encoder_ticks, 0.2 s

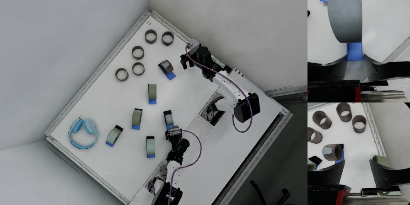R joints -21 75 46 -11 -3 1, 344 -417 146, 75 -21 -63, -30 -95 -4, 87. L joints -81 92 27 23 -32 -26, 131 -9 25, 62 -53 -58, -65 -76 1, 54. Camera 292 -6 1184, 4 -6 -100, -78 -62 1
1806,2898,2575,1927,2009,2055,87,1130,3098,2350,2312,1687,1757,54

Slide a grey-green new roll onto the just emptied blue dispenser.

1716,2829,2573,1917,1982,2020,86,1130,3098,2350,2312,1687,1757,30
